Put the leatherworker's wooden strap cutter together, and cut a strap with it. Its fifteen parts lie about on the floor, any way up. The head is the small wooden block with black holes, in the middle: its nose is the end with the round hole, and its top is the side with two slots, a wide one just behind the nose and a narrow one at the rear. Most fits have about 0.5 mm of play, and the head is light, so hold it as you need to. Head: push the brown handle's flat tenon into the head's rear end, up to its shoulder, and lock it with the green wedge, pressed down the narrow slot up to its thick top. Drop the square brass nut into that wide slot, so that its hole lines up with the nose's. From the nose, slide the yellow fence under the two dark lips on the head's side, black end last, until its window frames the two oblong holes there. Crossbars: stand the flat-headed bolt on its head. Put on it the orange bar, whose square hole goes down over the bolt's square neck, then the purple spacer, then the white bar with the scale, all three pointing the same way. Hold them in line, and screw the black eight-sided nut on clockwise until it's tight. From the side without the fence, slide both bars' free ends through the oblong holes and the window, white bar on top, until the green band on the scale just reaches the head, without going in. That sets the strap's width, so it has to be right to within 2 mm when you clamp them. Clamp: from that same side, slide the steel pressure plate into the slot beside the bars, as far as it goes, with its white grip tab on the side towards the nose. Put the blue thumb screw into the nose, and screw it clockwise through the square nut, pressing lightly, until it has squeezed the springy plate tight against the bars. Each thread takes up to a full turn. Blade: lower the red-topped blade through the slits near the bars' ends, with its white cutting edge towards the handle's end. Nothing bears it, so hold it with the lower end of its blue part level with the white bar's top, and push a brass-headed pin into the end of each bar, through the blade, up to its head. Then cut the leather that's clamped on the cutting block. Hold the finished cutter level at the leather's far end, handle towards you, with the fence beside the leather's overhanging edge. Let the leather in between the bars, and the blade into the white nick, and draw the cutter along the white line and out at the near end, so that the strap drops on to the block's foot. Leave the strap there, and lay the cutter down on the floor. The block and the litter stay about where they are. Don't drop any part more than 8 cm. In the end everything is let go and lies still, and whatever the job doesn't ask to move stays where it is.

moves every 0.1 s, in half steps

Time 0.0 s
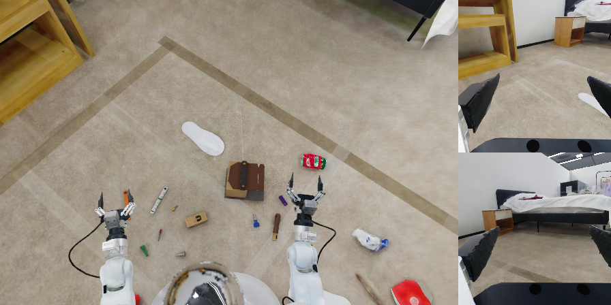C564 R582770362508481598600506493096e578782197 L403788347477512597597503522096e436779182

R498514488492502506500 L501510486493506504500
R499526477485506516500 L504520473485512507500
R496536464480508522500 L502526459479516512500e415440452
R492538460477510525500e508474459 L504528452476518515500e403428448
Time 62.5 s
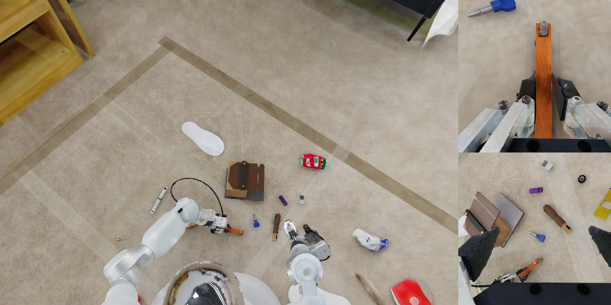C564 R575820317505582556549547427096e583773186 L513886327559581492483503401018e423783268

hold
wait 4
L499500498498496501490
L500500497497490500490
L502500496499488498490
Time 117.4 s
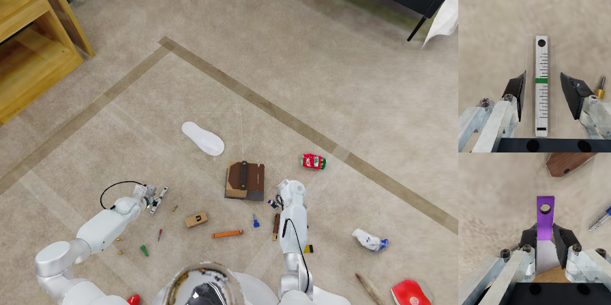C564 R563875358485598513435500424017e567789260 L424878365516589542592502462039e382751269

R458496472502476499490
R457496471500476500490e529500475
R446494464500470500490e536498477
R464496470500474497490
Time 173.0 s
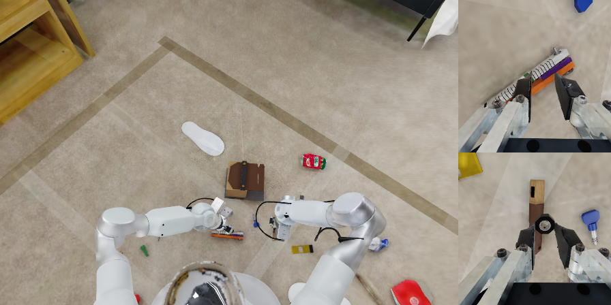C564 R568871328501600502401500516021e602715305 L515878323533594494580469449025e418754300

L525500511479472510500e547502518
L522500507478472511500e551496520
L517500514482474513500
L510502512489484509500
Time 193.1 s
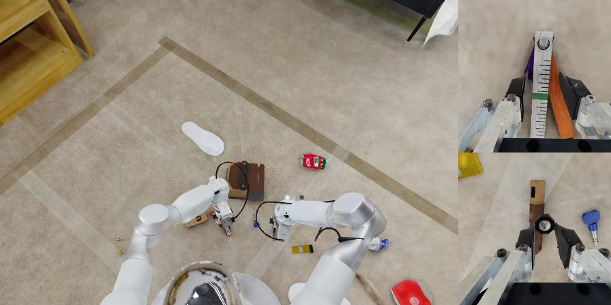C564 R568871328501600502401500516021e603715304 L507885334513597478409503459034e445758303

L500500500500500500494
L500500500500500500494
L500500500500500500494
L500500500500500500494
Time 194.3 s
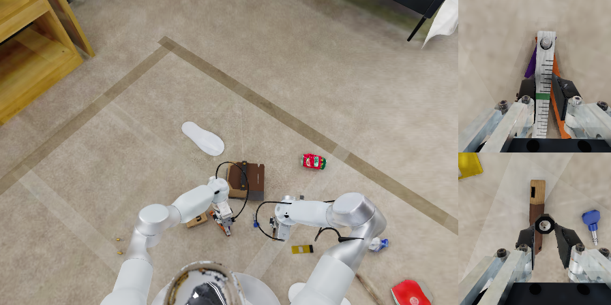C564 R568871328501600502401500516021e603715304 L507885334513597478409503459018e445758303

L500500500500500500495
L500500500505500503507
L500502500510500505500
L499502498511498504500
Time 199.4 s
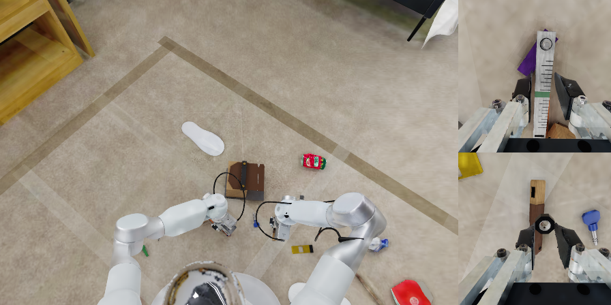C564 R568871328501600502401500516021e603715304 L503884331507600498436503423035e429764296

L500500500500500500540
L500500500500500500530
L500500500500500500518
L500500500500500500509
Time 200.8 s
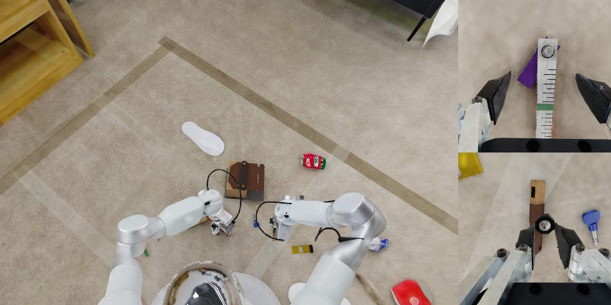C564 R568871328501600502401500516021e603715304 L505887330517598490435503424073e430765295

L497504497497500500495
L497502497498500501490
L500500497500500500490
L499500496500500500490
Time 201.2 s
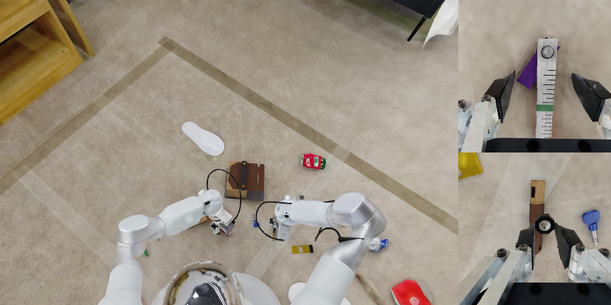C564 R568871328501600502401500516021e603715304 L505887330517598489435503424063e430765295

L497502497500500500490
L497502497500500500490
L499502498500500500490
L499500498500500500490
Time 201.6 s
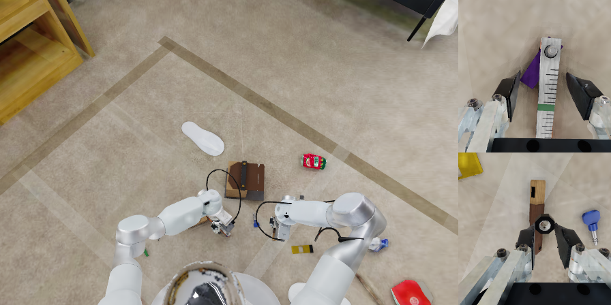C564 R568871328501600502401500516021e603715304 L505888330517598489435503424051e430765295

L499500498500500500490
L500500500500500500490
L500502500500500500490
L500500500500500500490
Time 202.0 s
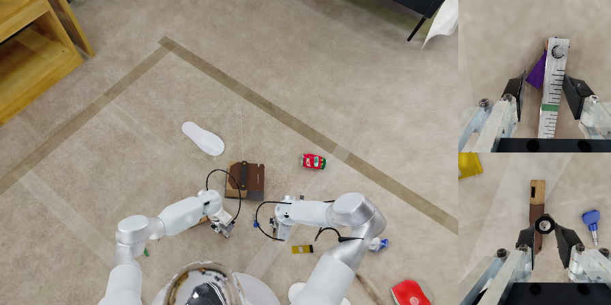C564 R568871328501600502401500516021e603715304 L505888329517598489435503424040e430765295

L500500500500500500490
L500500500500500500490
L500500500500500500490
L500500500500500500491
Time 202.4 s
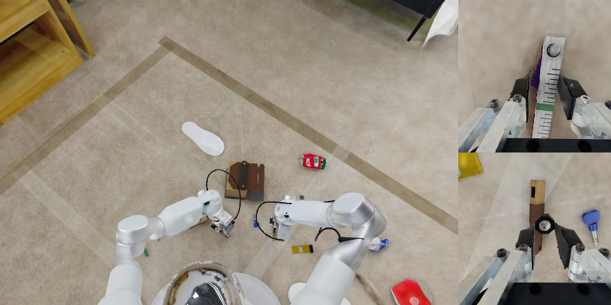C564 R568871328501600502401500516021e603715304 L505888329517598489435503424027e430765295

L500500500500500500494
hold
hold
hold
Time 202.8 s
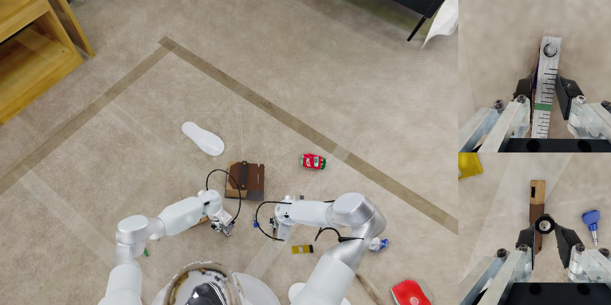C564 R568871328501600502401500516021e603715304 L505888329517598489435503424023e430766295

hold
L500504500
L500508500
L500512500
L500512500
L500510500
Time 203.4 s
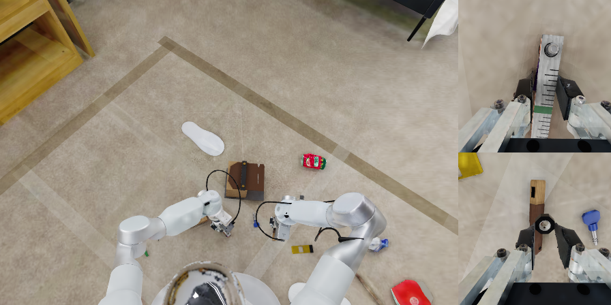C564 R568871328501600502401500516021e603715304 L505889329517598489435503424022e431766294

L500512500
L500512500
L499510498
L500500500
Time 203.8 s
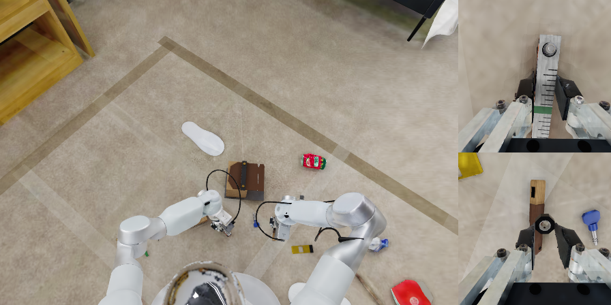C564 R568871328501600502401500516021e603715304 L505889330517598489435503424021e431766295

L500500500
L500492500
L500492500
L500494500
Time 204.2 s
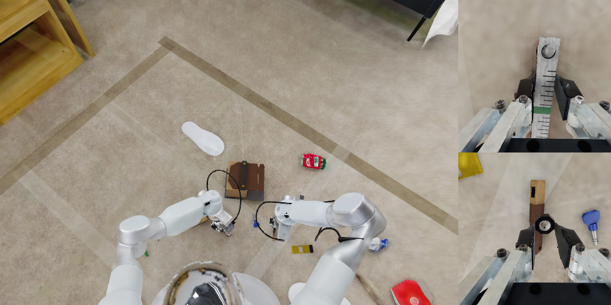C564 R568871328501600502401500516021e603715304 L505889329517598489435503424021e431766295

L498496501
L498496504
L498498504
L500498503
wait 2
L498496501
L500494500
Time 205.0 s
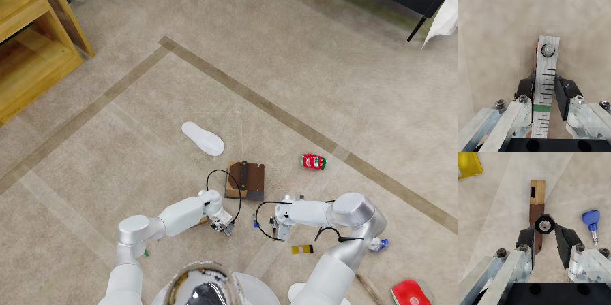C564 R568871328501600502401500516021e603715304 L505888330517598489435503424021e431766295

L500494500500500500479
L503496500499500498479
L501498502499500498482
L500500503500500500482
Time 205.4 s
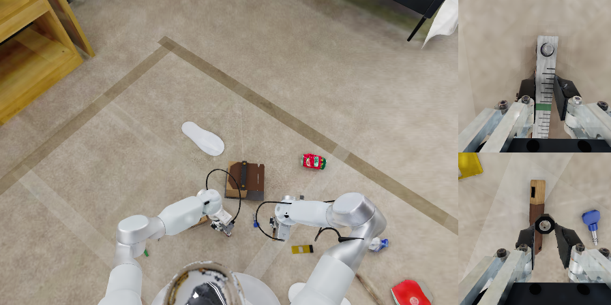C564 R568871328501600502401500516021e603715304 L505888330517598488435503424018e430766295

L501500502500500500483
L519500497500494500490
L536500496500490500490
L542500491500482497490
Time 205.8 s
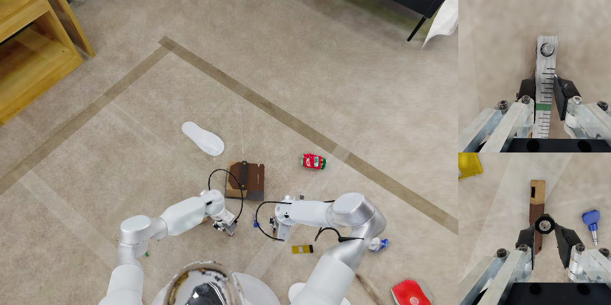C564 R568871328501600502401500516021e603715304 L509887330518598490440503420018e432766294

L532500491502476499490
L521500490500474500490
L523500491499472498490
L519500492499472498490
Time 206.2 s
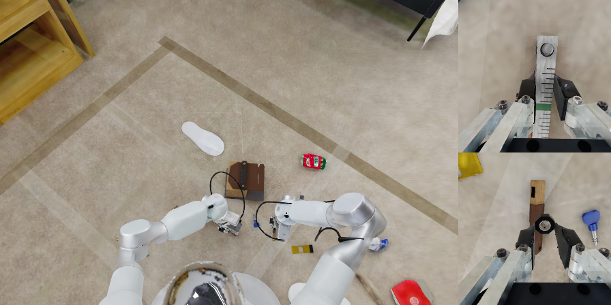C564 R568871328501600502401500516021e603715304 L512887329519598494454503411018e432769292

L513500491499472498490
L512500492499472498490
L509500492499474498490
L506498492500474497490
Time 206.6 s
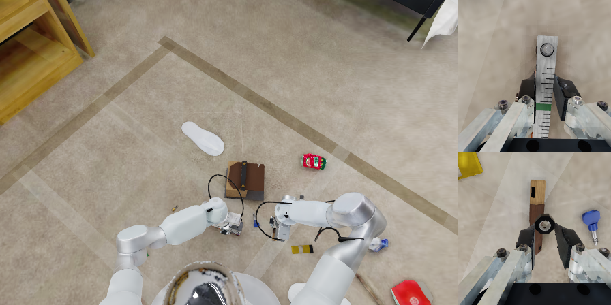C564 R568871328501600502401500516021e603715304 L514888327520598498476503403018e430773287

L505498493502472499490
L505500490500472500490
L508498491499472498490
L505498493499472498490
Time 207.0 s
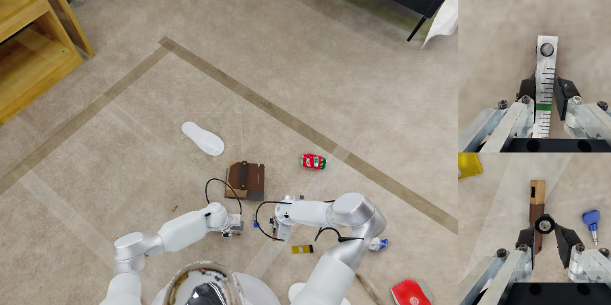C564 R568871328501600502401500516021e603715304 L514887326520598502494503400018e428776282

L502500493499472498490
L505500490500474497490e542582373
L504500492499476498490e579598333
L507498486496478495514e567568375
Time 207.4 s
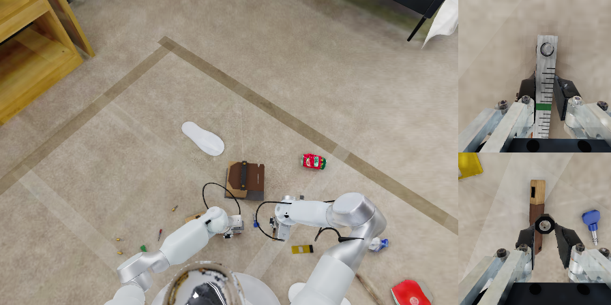C564 R568871328501600502401500516021e603715304 L514887325519598506510504401019e433787265

L499500490495484497513e535530436
L499500498499494498511
L506498500
L503500497
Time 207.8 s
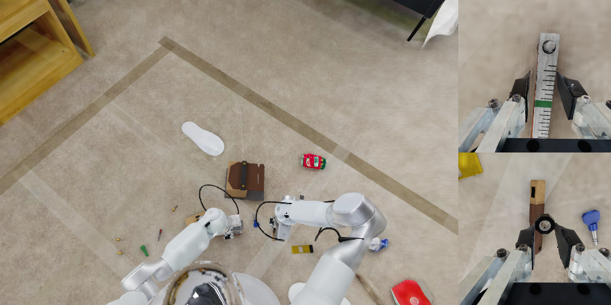C564 R568871328501600502401500516021e602715305 L514887324520598506515503401030e436790258

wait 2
R475500498 L490500498501500492500
R451500497 L479498497501500483500
R425500495 L458502497503498479500
R420502495 L458498497503498476500
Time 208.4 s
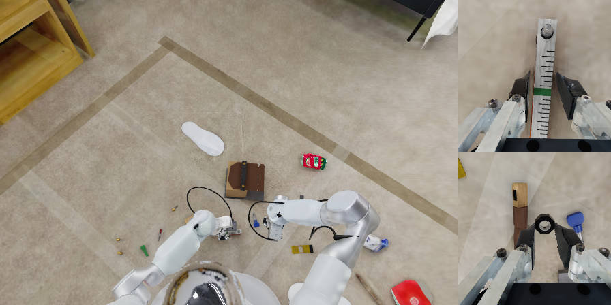C564 R559871328501600502401501517021e598716307 L511887323532594507515503401030e430791252

R431502493 L465498496502498480500
R431502493 L467498499503498482500
R427502494e473522512 L471500496503500479500
R431500496e477522509 L468504496501500483500
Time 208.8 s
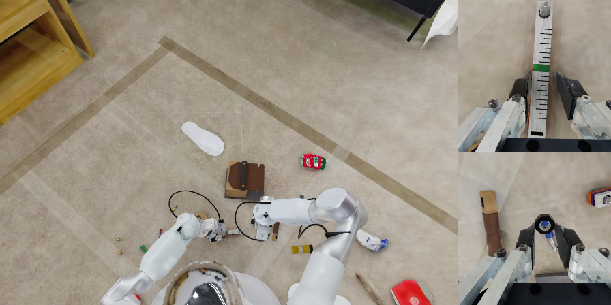C564 R546871327501600502401501516021e592720310 L506887323546588509515502401030e423790246

R438502495 L467508499501498486500
R446502496 L475506498501498486500
R451502497 L472510495499498490500
R460500500 L477506498499500493500e480494498
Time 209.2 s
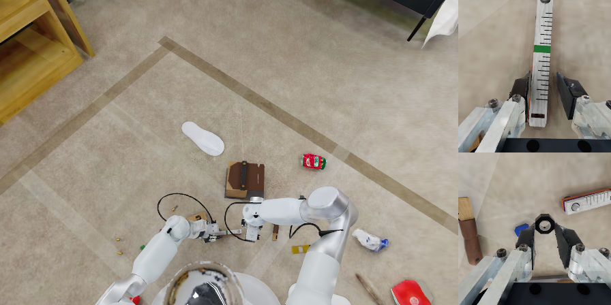C564 R536871327501600502401501516021e588722312 L502888322554583510516501401030e419790243

R470500499501498502490 L483504499500500494500e483494501
R477506498 L483506499500500494500
R482510497 L487504498500500494500
R483510499 L485506497500498494500
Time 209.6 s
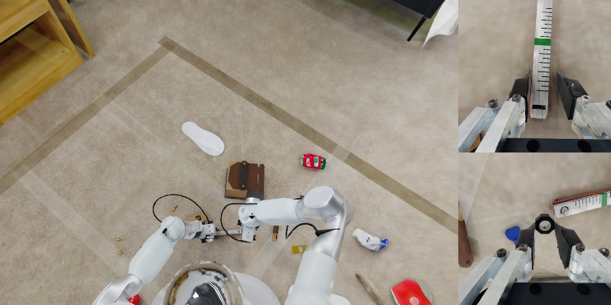C564 R533872326500600502401500515021e585724313 L500888322558580511516502401030e417789243

R484510500 L485506497500500494500
R484510500 L483506496500500494500
R484510500 L485504497500498494500
R490506501 L487504498
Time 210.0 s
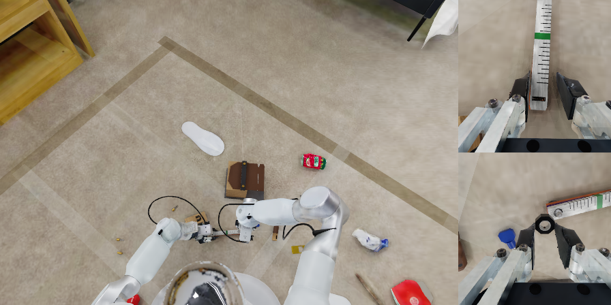C564 R530874326500600502401500515021e583726313 L498888322562578511516502401030e416789242

R494504500 L493506498
L497504500
L497502500
hold
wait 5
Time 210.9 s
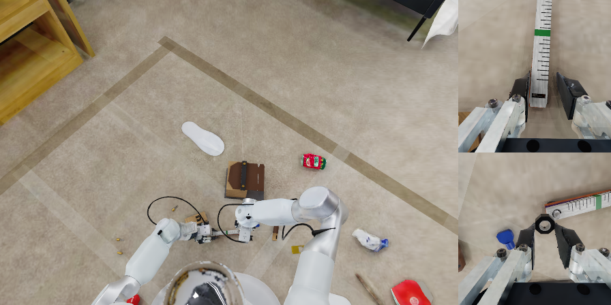C564 R530874326500600502401500515021e583726313 L498889322562578511516502401030e416789242

L497500500499500498490
L497500500499500498490
L497502500498502501492
hold
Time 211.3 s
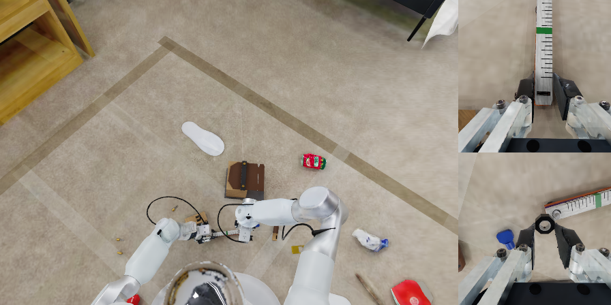C564 R530874326500600502401500515021e583726313 L497889322562578511516501401021e416789242

hold
hold
hold
hold
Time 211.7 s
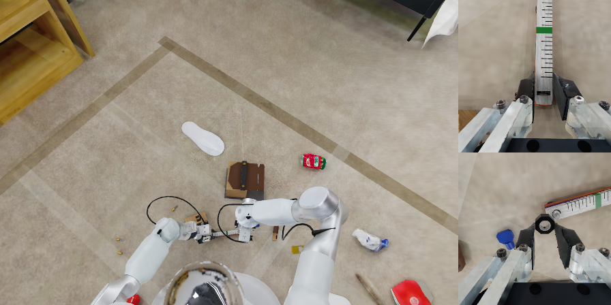C564 R530874326500600502401500515021e582726313 L497889322562578510516501401020e416789242

hold
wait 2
R490500501
R482502500502500499490
R480502498
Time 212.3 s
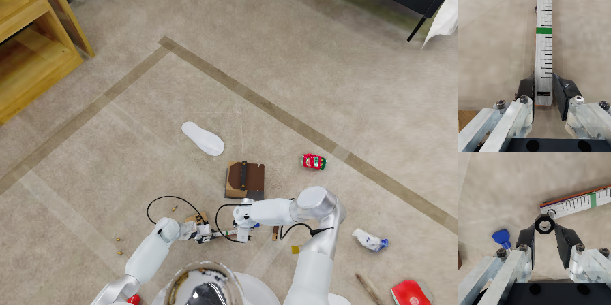C564 R527875326500600503401500515021e581727314 L497889322562578510516501401020e416789242

R483504496502500499490
R487504498
R492508496
R497512500
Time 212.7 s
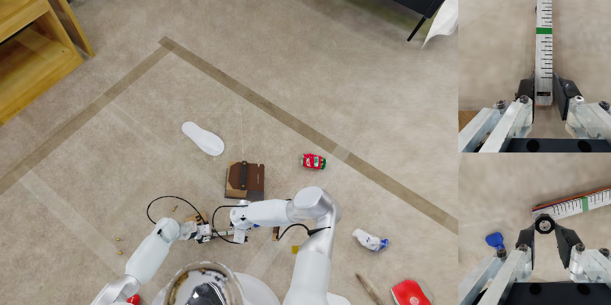C564 R525876326501600503401500515021e579728314 L497889322562578510516501401020e416789242

R501512502
R502506499
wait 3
R502504499
R502506499
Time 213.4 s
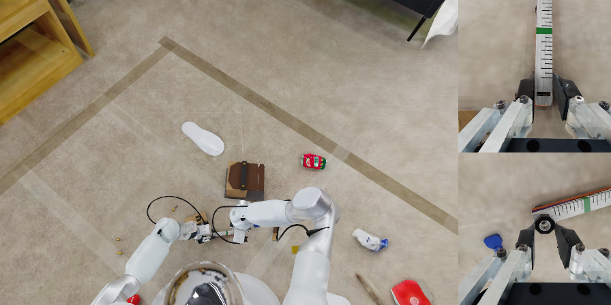C564 R525877326501600504401500516021e578729314 L497889322562578510516501401020e416789242

R503508500
R503508500
R502506499
R502506499
R503506497
R503506497
R503506497
R503506497
R503506497
R503506497
R503506497
R503506497
R503506497
R503506497
R505506496
R503502497
R503496497
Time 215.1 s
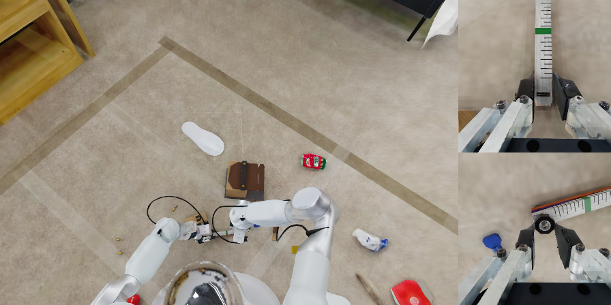C564 R525877326501600504401500515021e578730314 L497889322562578510516501401020e416789242

R505496496
R503498497
R504498502
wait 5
R502500499
R502502499
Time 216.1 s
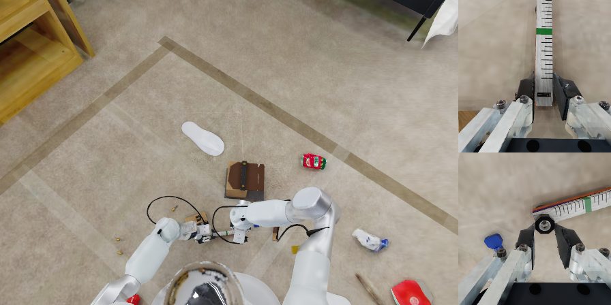C564 R525877326501600503401500515021e579729314 L497889322562578510516501401020e416789242

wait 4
R502502499
R500504500
R500506500
R498506501
R497506500
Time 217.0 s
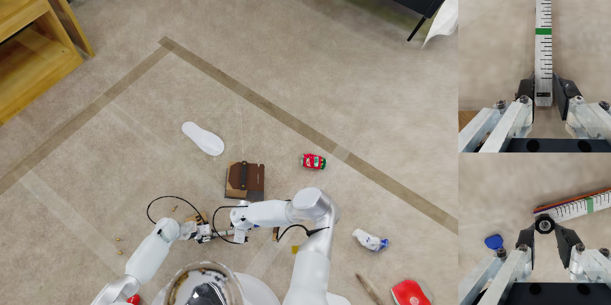C564 R525878326501600504401500516021e578730314 L497889322562578510516501401020e416789242

R499506498
R500506497
R500506497
R502506496
R502506496
R502506496
R503506497
R503506497
R502506496
R502506496
R503506497
R503506497
R502506496500540500490
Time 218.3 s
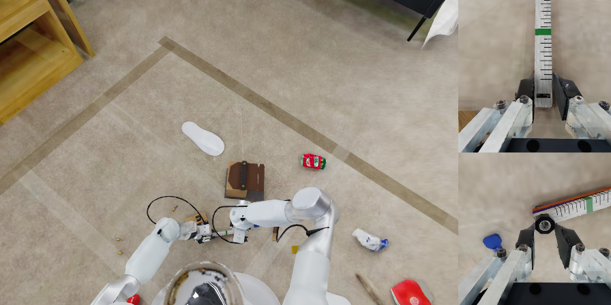C564 R525878326501600504402500521021e579731313 L497889322562578510516501401020e416789242

R502506496500580500490
R504504492498592501490
R499500496500592503490
R496500498500594503490e549556453
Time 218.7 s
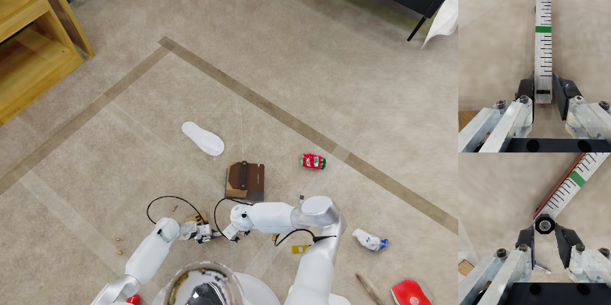C564 R526878326503600503430500571021e585737309 L497889322562578510516501401020e416789242

R493500495500594506490e546562446
R493500495500594506490
R496500498500594503490
R501500502500590500490
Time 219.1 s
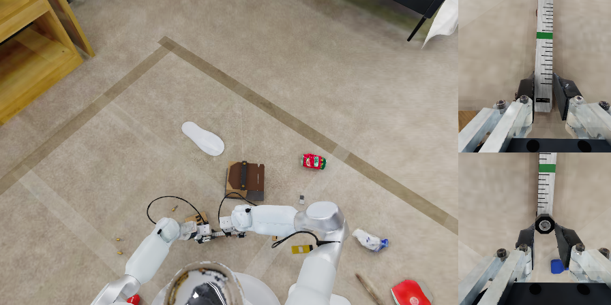C564 R524878323500600500493500600021e588741306 L497889322562578510516501401020e416789242

R511500507502604496490e452444546
R519500510503578495490e471464527
R519498507502548493490e482478516
R512498505502516496490
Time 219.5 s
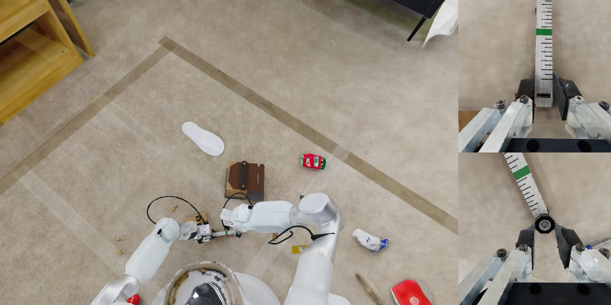C564 R526879324502600500532499595021e583735310 L497889322562578510516501401020e416789242

hold
R496498498
R497498500
R497500500
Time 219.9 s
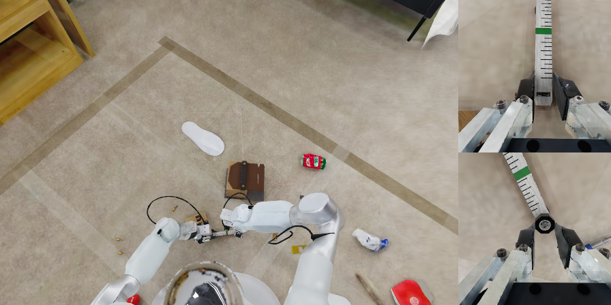C564 R526878324501600501532499595021e583734311 L497889322562578510516501401020e416789242

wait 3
R498502501
R498506501
R500508500e472484516
R500508497e466478521
R502508499
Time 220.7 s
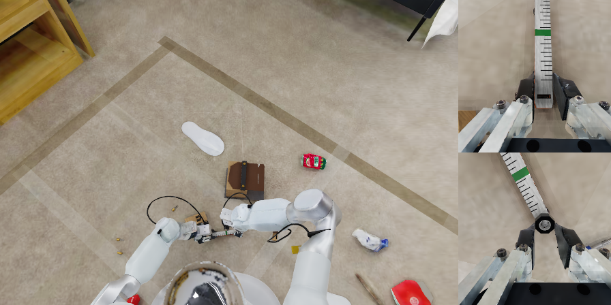C564 R525879324501600501532499595021e580732313 L497889322562578510516501401020e416789242

R503508497
R503508497
R503506497
R503506497
R503508497
R503508497
R503506497
R503506497
R503508497
R503508497
R503506497
R503506497
R503508497 L501500502500500500495
R503508497 L500500500500500500495
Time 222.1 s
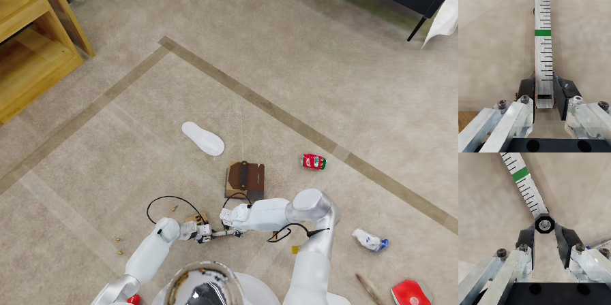C564 R525879325501600501532499595021e579731313 L498889322562578510516501401019e416789242

R503506497 L500500500500500500494
R503506497 L500500500500500500494
R503508497 L500500500500500500495
R503508497 L500500500500500500495
R503506497 L500500500500500500507
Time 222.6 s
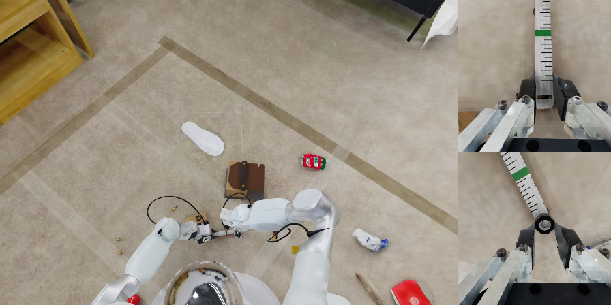C564 R525879325501600501532499595021e579732313 L498889322562578510516501401018e416789242

R503506497
R503508497
R503508497
R503506497
R503506497
R503508497
R503508497
R503506497
R503506497
R503508497
R503508497
R503506497
R503508497500536500490
R503508497500572500490
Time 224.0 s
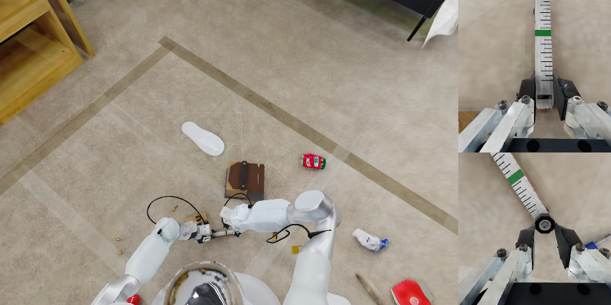C564 R525879324502600500549499587021e581734312 L498889322562578510516501401018e416789242

R502508496500586503490
R502510499500586503490e528534474
R502510499500586503490e519526479
R504510499501584502490
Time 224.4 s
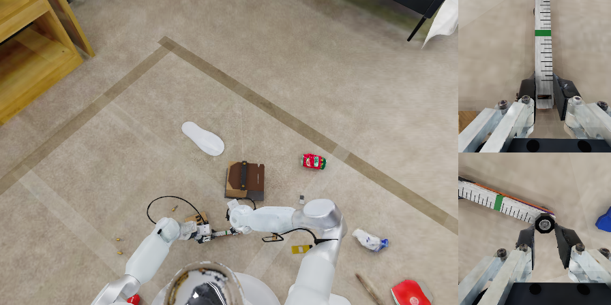C564 R524879324500600500591500541021e587741306 L497889322562578510516501401018e416789242

R504510499500586503490
R504510499500586503490
R504510499500550500490
R506510498500514500490e510520484
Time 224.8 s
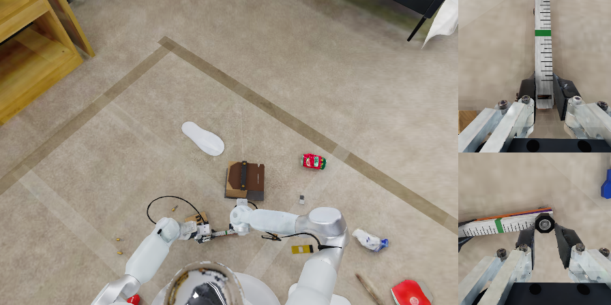C564 R523879324499600500600501498021e591747301 L497889322562578510516501401018e416789242

R507508499e507512489
R507508499
R507508499
R507508499
R507508499
R507508499
R507508499
R507508499
R507508499
R507508499
R507508499
R509508498500526500490
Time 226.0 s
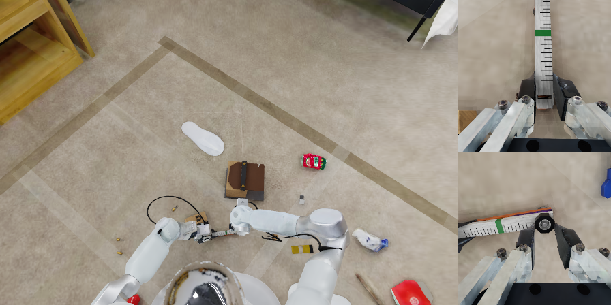C564 R523879324498600500600502493021e592748300 L497889322562578510516501401018e416789242

R509508498500554500490
R509508498500562500490
R510508497500562500490
R510508497500564500490e517546452
